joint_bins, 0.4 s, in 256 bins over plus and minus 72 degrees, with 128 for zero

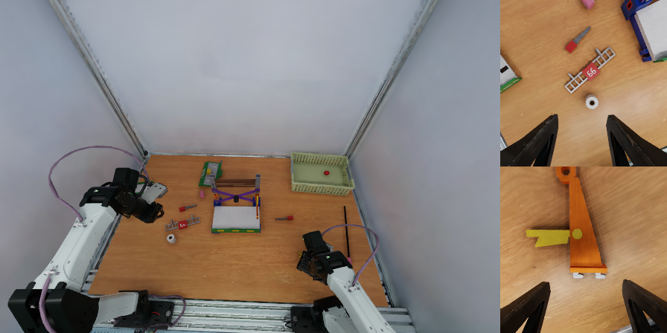R joints 14 53 29 -56 8 41, 152 -291 51, 19 -9 -98, -46 -89 -1, 65. L joints 3 77 74 -69 9 26, 288 290 202, 31 -15 -94, -42 -91 0, 45. Camera -51 -64 895, 63 2 -77, 3 -100 0

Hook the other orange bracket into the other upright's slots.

126 132 124 135 128 126 182 128 128 128 128 128 128 125
